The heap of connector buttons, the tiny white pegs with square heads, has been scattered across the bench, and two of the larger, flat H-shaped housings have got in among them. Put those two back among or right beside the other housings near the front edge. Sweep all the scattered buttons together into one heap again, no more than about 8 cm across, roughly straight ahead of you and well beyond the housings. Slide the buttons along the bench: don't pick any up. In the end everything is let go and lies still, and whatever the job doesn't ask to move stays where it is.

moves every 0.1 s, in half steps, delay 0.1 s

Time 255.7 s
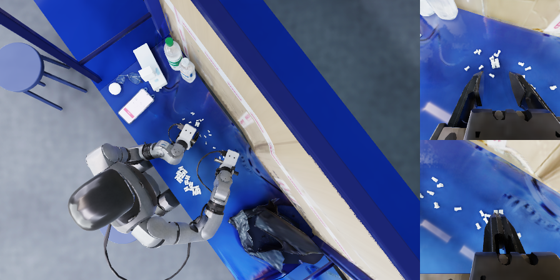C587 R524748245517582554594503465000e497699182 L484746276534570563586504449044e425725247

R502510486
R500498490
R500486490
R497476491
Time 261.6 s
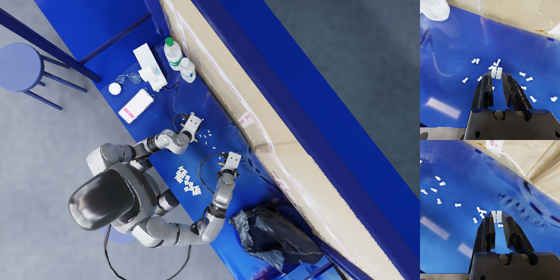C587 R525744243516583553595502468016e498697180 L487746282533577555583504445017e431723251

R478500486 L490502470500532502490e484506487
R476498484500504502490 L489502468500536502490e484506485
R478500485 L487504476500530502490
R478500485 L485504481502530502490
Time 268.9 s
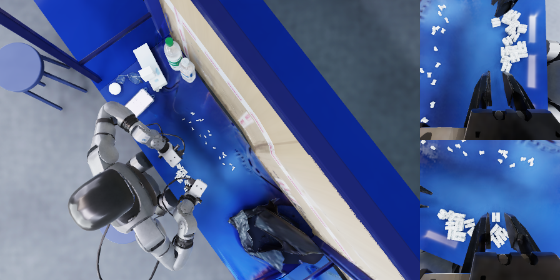C587 R493742218530581551584503446024e471705154 L470746241547576455427504431021e413701286

R532500505505504493495 L512492528498478490500
R530500503505504493500 L511492524497482491500
R530498505505504493495 L511492524497482491492
R532496505507506493500 L510494528499480492492
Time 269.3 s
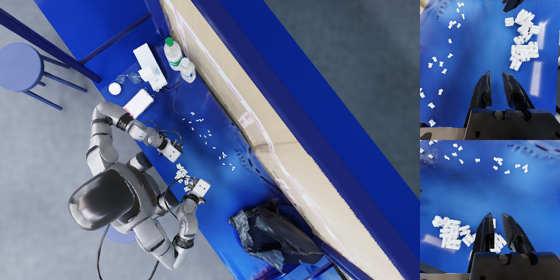C587 R497742219533578553583503445016e471706154 L472745246556573461437506423019e408701286

R532498505505506493500 L509496532499478492495
R530496505505506491500 L510494526499480492500
R530496505505506491500 L510494528497480491500
R529496507507504493500 L510494530497480491500
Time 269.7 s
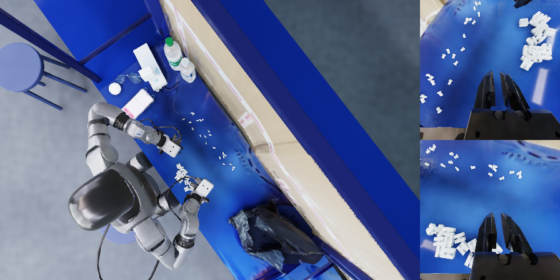C587 R501742220536575555582502443013e471706154 L473745251563571468448509415013e404700285

R532498505507504493500 L509496534499478492500
R530498505505504493500 L510494528499480492500
R530498505505504491495 L510494528499480492495
R529498507505504491495 L510496530497478491495
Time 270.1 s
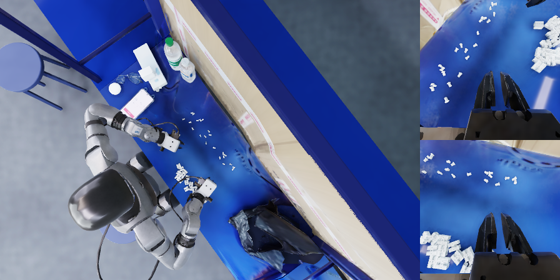C587 R504742221539572557581502441011e471706154 L474745257570568477460510409011e401700284

R533496507507506491500 L509496534497476491500
R529496507505504493500 L508496529499480494500
R530496505505504493500 L510496530499480494495
R530498505507504491500 L509496532499478494495
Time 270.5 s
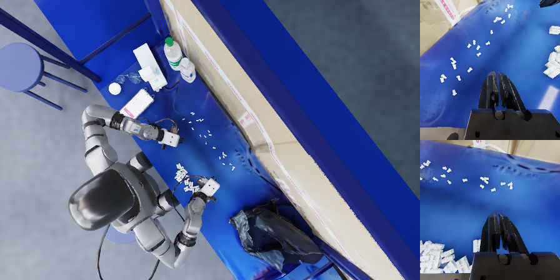C587 R508742222542569559580502440006e472706155 L475745262575565486473511404003e398700283

R532498505507506491500 L507498533497476491500
R530496505505504491500 L508496528499480492500
R528498504505504493495 L508498528499480492500
R531496507505504491495 L510498530499480492500
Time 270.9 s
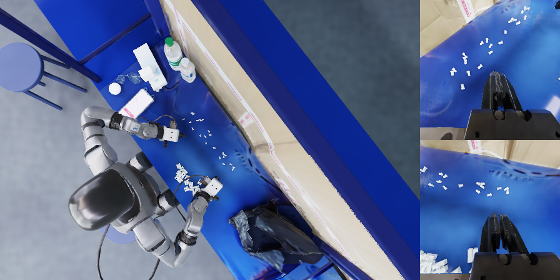C587 R512742223545566560579502439003e472707155 L476745268578562496486512402000e397701282

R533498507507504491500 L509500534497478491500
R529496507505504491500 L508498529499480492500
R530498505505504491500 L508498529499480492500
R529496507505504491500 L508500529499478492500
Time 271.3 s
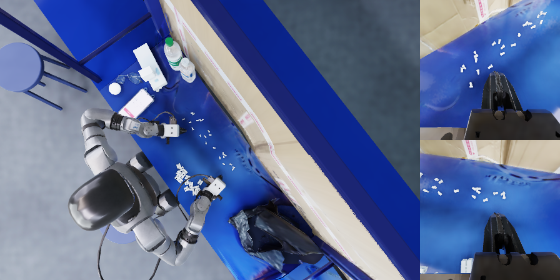C587 R516742224548562562578502437000e472708156 L477745274581559506499512401000e396703281

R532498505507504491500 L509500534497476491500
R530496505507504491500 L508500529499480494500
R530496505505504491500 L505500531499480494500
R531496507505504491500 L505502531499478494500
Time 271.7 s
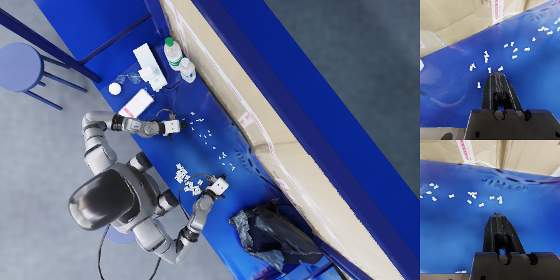C587 R519743225551559563577502436000e472709158 L478746280581556517513511401000e396705279

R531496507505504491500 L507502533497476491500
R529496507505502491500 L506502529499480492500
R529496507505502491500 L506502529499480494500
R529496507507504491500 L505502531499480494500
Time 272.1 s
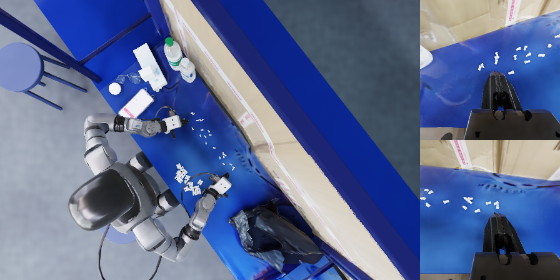C587 R523744226553555564576502435000e473710159 L479746285581553527526509404000e396708277

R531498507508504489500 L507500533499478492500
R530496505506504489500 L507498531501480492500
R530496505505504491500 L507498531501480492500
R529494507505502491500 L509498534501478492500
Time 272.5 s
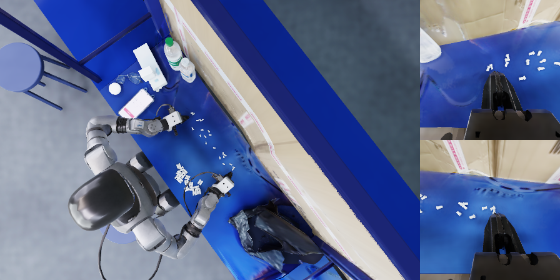C587 R527744227556551565574502433000e473711161 L479748290578551536538507408000e397711275

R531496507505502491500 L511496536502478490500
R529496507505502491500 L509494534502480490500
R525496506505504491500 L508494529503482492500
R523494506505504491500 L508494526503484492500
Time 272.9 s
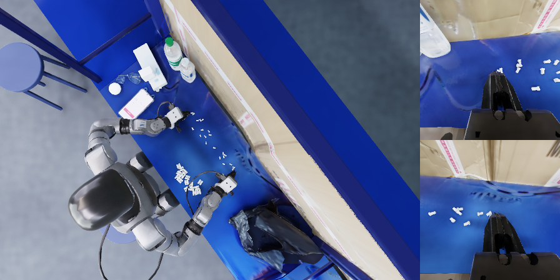C587 R531745228559548565573503432000e474712163 L480749296574549546551505414000e399713273

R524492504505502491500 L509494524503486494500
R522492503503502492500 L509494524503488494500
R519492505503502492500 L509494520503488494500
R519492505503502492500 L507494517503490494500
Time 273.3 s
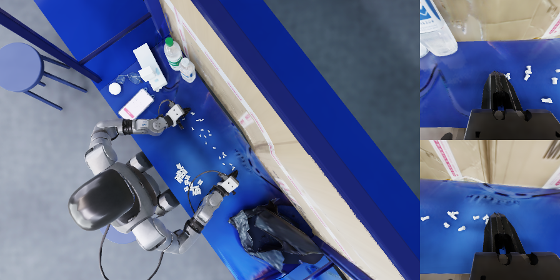C587 R533746229561545565572503431000e474713165 L481749300571547553558504419000e401715272

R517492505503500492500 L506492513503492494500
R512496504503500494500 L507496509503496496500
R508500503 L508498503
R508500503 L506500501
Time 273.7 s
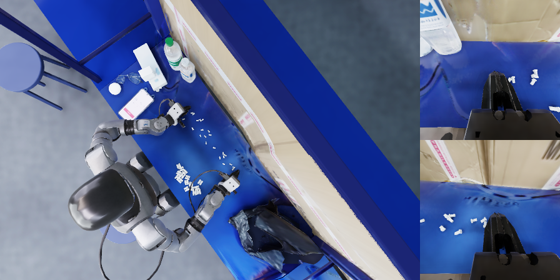C587 R535746229562543566572503431000e474714166 L481750302568546557563503422000e402716271

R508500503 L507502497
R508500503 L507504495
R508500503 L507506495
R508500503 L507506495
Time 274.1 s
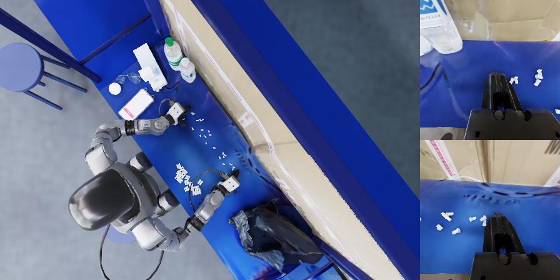C587 R535748229562543566572503430000e474714167 L481751303568546558563503423000e403717271

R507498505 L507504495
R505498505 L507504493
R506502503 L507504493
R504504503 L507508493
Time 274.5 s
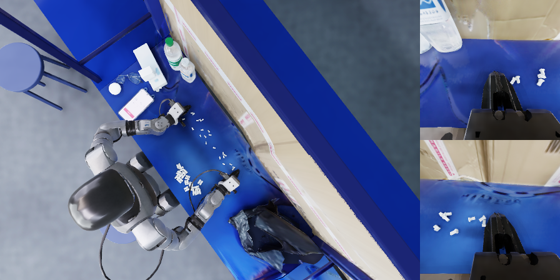C587 R535749229562542566572503430000e474715167 L481752303568545558564503423000e403717270

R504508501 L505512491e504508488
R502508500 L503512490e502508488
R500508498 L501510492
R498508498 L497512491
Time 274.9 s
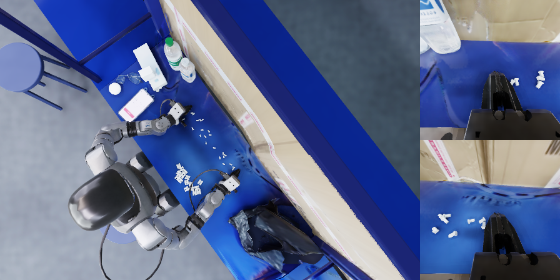C587 R536749230563540567572503431000e474715168 L482752303569543558563502423000e404718269

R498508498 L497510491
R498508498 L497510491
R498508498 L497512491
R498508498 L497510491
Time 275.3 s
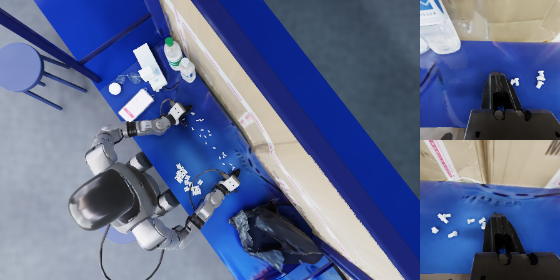C587 R536749230563540567572502431000e474715168 L482752303569543558563502423000e404718269

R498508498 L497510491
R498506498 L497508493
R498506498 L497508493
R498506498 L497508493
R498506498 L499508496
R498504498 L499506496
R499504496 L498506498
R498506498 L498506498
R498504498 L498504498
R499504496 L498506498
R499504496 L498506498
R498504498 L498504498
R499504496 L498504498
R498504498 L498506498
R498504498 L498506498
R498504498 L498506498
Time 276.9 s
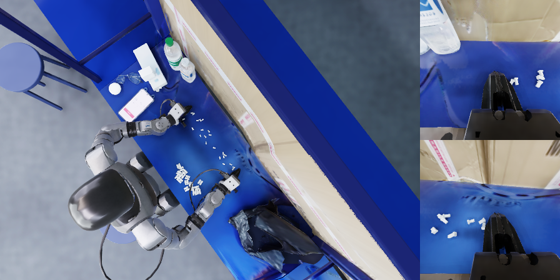C587 R536749230563540567572502431000e475715168 L482752303570543558563503422000e404718269

R496504501498488500500 L498504498
R493506507498476500500 L498504498
R485506516500478500500 L498506498
R480504525500488502500 L498506498
R473504532 L498506498
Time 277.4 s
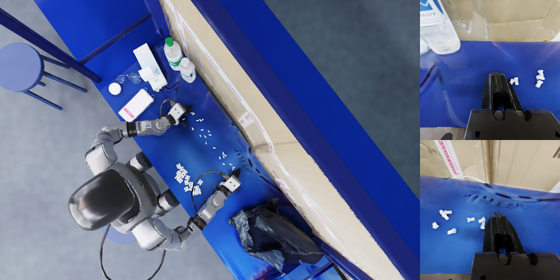C587 R536749231558540571578500437000e476714168 L482752303569543558563503422000e404718269

R468504536 L498504498
R469504534 L498506498
R471504534 L498506498
R468504536 L498506498
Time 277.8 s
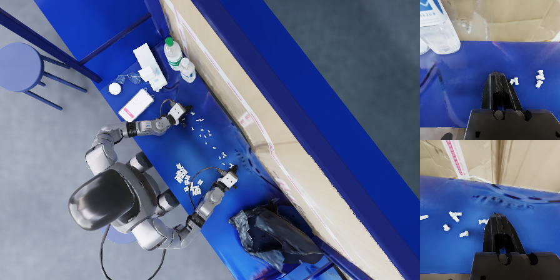C587 R532749235557540572578501437000e475715169 L482752303569543558563503422000e404718269

R468504536 L498504498
R469504534 L498504498
R468504536 L498506498
R468504536 L498506498
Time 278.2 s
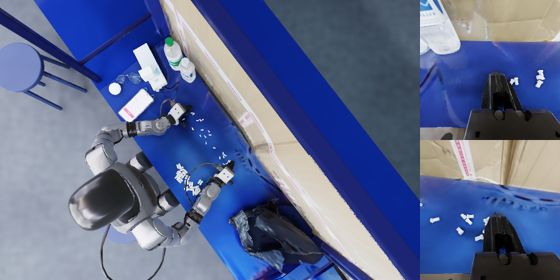C587 R529749240557540572578501437000e474716171 L482752303569543558563503422000e404718269

R469504534 L498506498
R469504532500498500500 L498506498
R467504533e483512520 L498506498
R466504535 L498504498
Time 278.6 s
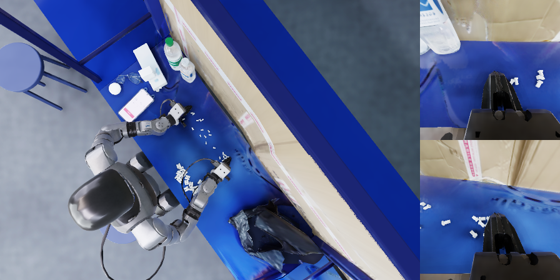C587 R525749244558540571578501437000e473718174 L482752303569543558563503422000e404718269

R471502530 L498506498
R473502528 L498506498
R469502534 L498506498
R466504535 L498506498
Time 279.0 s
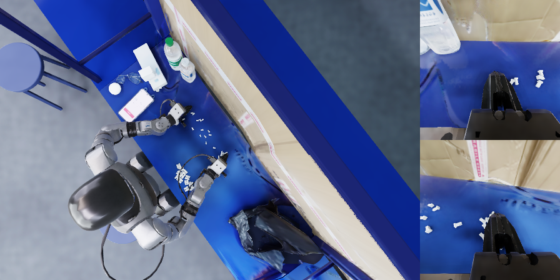C587 R522749248558540571577500436000e471719176 L482752303569543558563503422000e404718269

R471502532 L498506498
R471502532 L498506498
R469502532 L498504498
R469504534 L498506498
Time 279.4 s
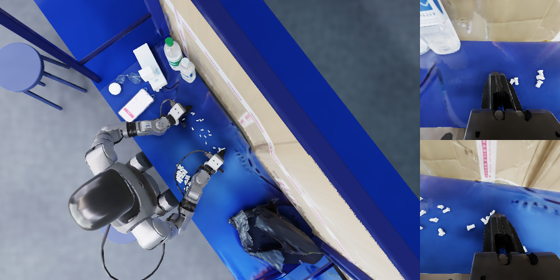C587 R519749252558540571577500437000e470720179 L482752303569543558563503422000e404718269

R473502528 L498506498
R473502530 L496506499
R469502532 L494506499
R474502526e494504515 L494504499e496500497
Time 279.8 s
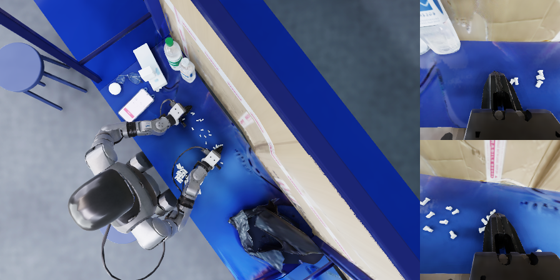C587 R516749256558540571577500436000e469721182 L482752303570543558563503422000e404718269

R474502524 L494504499498498500500
R479502521 L494506499
R481502517e503500509 L494506499e498500500
R481502519 L503506492500502502500
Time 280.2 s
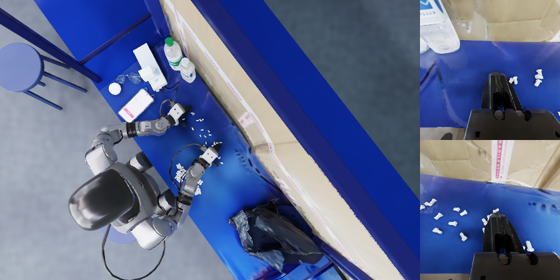C587 R514749259558540571577499436000e468721184 L482752302570542558563502422000e404719268

R474502526 L514504486500506502500
R476502523e502500512 L512506488e508502501
R474502524501496504500 L517506480500508502500
R474502526503496505500 L521506479500510502500
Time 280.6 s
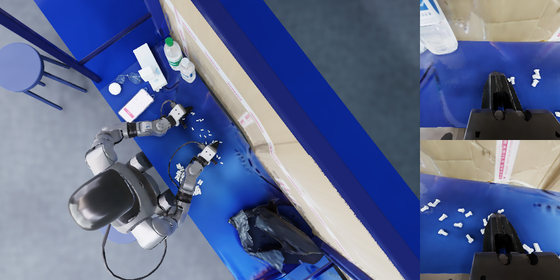C587 R512749261559540570577499436000e468721186 L483752301571542557562503421000e404719268

R471502528 L526506474498512502500
R477502521e500500512 L517506480498510502500e510502502
R477502521 L517506478498510502500
R474502524 L522506475498512502500
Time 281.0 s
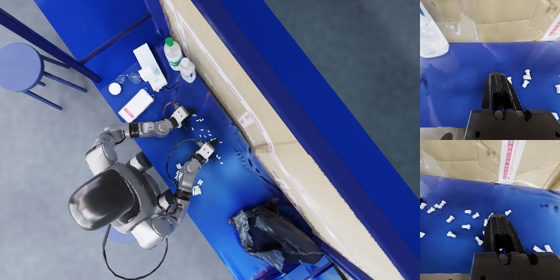C587 R510749264559540570577500436000e468721188 L486752299573542554558503419000e406719268

R471502528 L527506470500514502500
R477490521 L525506469500514502500
R484478512 L523506469500514502500
R489466506 L523506471498514502500
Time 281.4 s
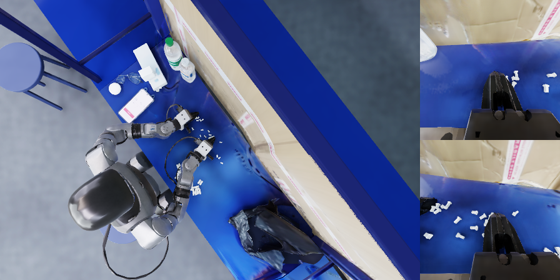C587 R508749266558541570577500437000e468721189 L490752295576542549553503415000e408719269

R495458505 L523506469498516502500
R498456510508500499500 L516506476498512502500
R507456507512500498500 L516506474500512502500
R512458500515500496500 L519506470500514502500
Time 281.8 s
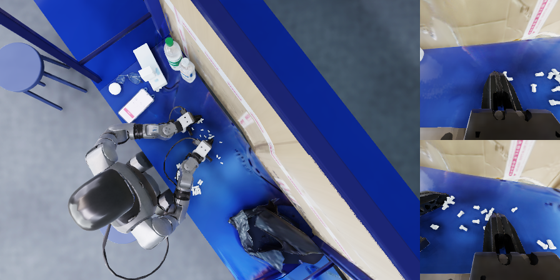C587 R506748264555547569579498438000e469721188 L494752291580542543547503412000e410719269

R515460494515498496500 L521506467500518502500
R514460498515498496500 L521506469498516502500
R514460498515498496500 L519506468498516502500
R517462496515498496500 L519506467500518502500
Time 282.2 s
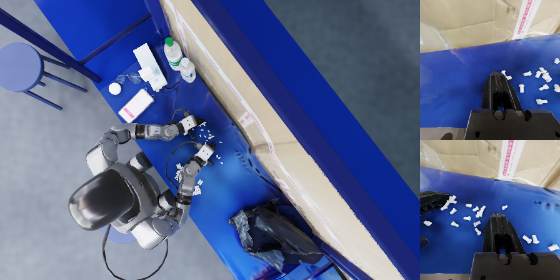C587 R509747260555547569579498438000e470721184 L497752286583542537540503408000e412719269

R517464493515496496500 L520506465500520502500
R517466496517498496500 L515506468500518502500
R514466498517498496500 L515506468500518502500
R519464497517498496500 L515508466500520502500
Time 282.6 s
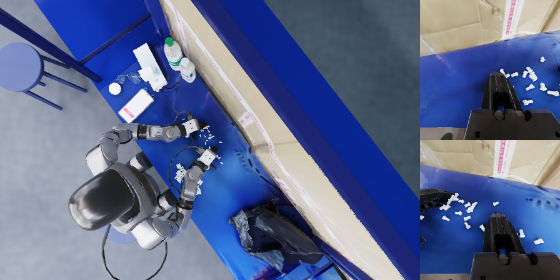C587 R511748255554548569579498439000e471720180 L500752281586542529531503405000e414719269

R521462493515498496500 L516508464499520504500
R519462497517498496500 L511506469500518502500
R516464498517498496500 L509508467499518504500
R519464495515498494500 L509508465500520502500
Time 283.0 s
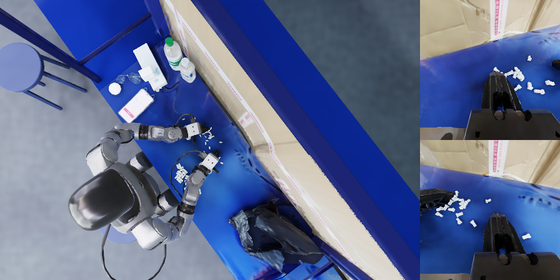C587 R513748251553548570580499440000e471719176 L503752276589542520521503402000e415719270

R522464491515498494500 L512508463499522504500
R519464497515498494500 L509508469500518502500
R518464499517498495500 L503496482499510504500
R518464499517498495500 L499484494
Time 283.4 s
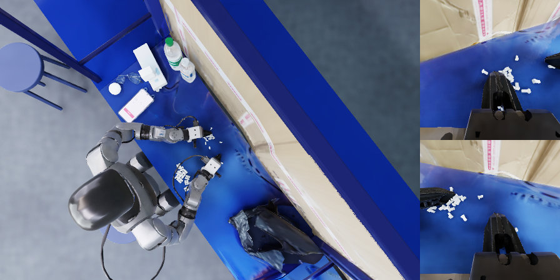C587 R515748247552548571581499441000e472718172 L505752271590542511511502401000e417719271

R521464497515498494500 L498474498
R521464497515498494500 L501462504
R518464501515498494500 L507460509
R520466499515498494500 L501460518501494492500
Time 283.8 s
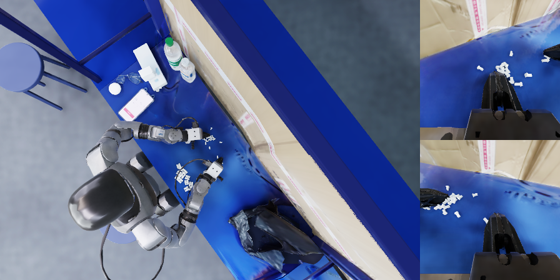C587 R517748243551548572582500442000e472716169 L503752269587548507507502400000e416718272

R523466493513498492500 L498458526502488488500
R526468488513500492500 L493456531502484486500
R523466493513500494500 L498456528502484484500
R523466493513498494500 L497458530502484484500
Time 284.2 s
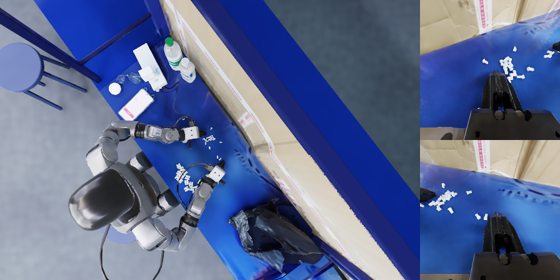C587 R519748239550547573582500443000e472715166 L498752271586550512512502401000e413717272

R524468489513498494500 L495460530502482484500
R526468488513498492500 L491460533502482484500
R524468491513500492500 L495460530502484484500
R520468501513500492500 L495462532504484486500
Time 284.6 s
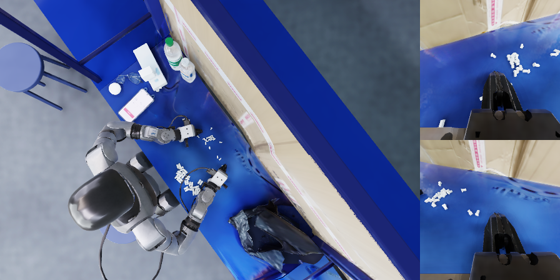C587 R521748235549547573583501444000e473713164 L494752274585550519520503402000e409718271

R515468508513500494500 L495462532504482486500
R514468512511500494500 L491462533504482484500
R514468512511500492500 L495462532502484484500
R512468514511500492500 L495464534502484484500
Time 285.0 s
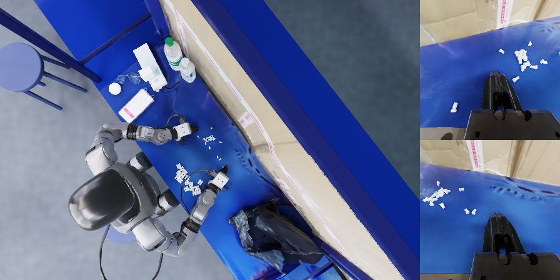C587 R521748234549547574583501444000e473713163 L489751277583550526528503404000e405717271

R512468514511500492500 L493464533504482486500
R510474512509500493500 L489464533504482486500
R507480509507500495500 L493464529504484486500
R503488505 L493464531504484486500
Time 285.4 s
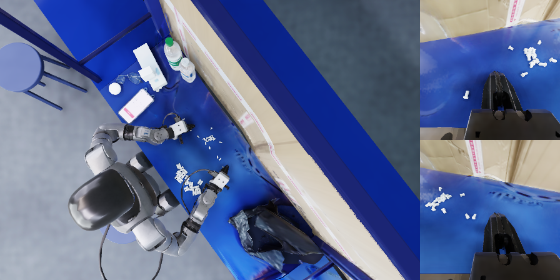C587 R523745235550543575583501444000e473713163 L485751280580550533536504407000e402717270

R502494502 L491466533504482486500
L489466533504482486500
L491466531504484484500
L493466531504484486500
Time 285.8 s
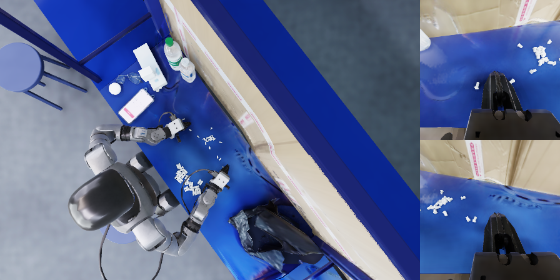C587 R523744235550541576583501444000e473713163 L481751283577550540543504410000e399717268

L495466530504486486500
L498468528504486486500
L498468526504488486500
L498468526504488486500
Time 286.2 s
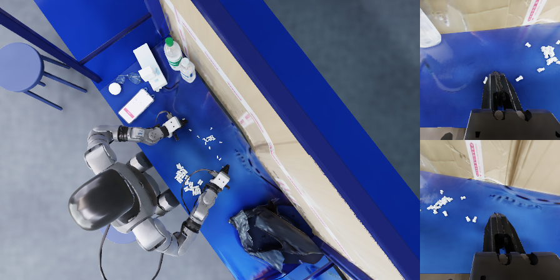C587 R523744235550541576583501444000e473713163 L477751286575549545549504413000e396716268

L500468524504488486500
L503468523504490486500
L503470521504490486500
L503470521504492486500
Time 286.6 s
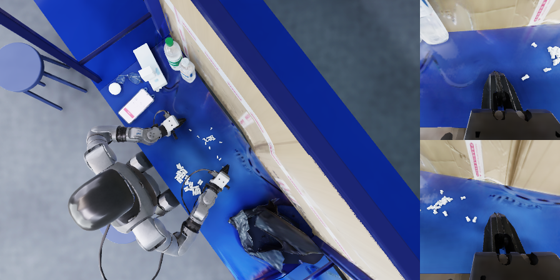C587 R523744235550541576583501444000e473713163 L475751288573549548553504415000e395716267

L505468521504492486500
L505470521504492488500
L503470521506492489500
L503470521506492489500
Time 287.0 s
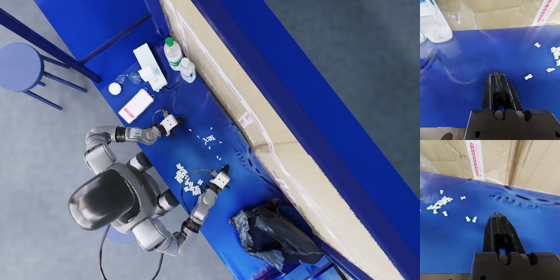C587 R523744235550541576583501444000e473713163 L474751289572549550555504417000e394716266

L503470521504492488500
L503470521504490488500
L503470521504490488500
L503470521504492486500
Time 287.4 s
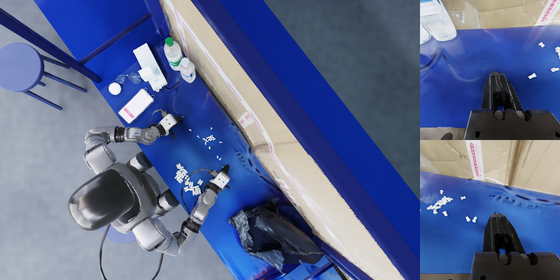C587 R523744235550541576583501444000e473713163 L472751290570549552557505418000e393715266

L503470519504492486500
L505470519504492486500
L507470517506494489500
L510470516506494489500
